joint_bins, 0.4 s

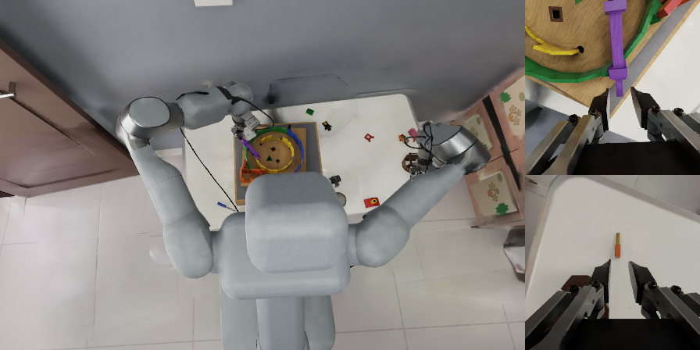R joints 38 37 -146 59 -96 32 38, 309 -659 52, -26 -12 -96, -42 91 0, 24. L joints -45 -68 101 -86 -18 -1 58, 501 111 182, 4 3 -100, -59 81 0, 25. Camera -43 50 1316, 31 -1 -95, -5 -100 0

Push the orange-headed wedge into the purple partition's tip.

119 128 131 122 131 126 130 63 128 128 128 128 128 128 128 67
